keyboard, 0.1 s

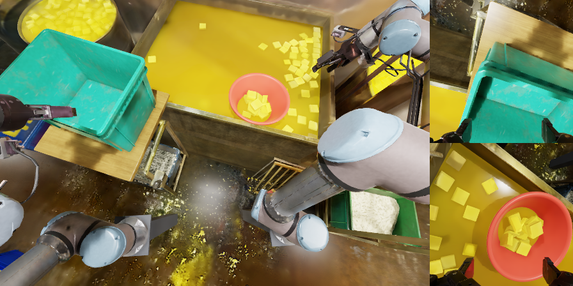R 473 580 547, -30 95 10, -93 -27 -25, 88. L -422 426 239, -1 86 50, -100 1 -3, 88. Camera 953, 2 94 34, 100 -3 0

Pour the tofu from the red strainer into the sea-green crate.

R> a2 f25 w14 k1 q1 j1
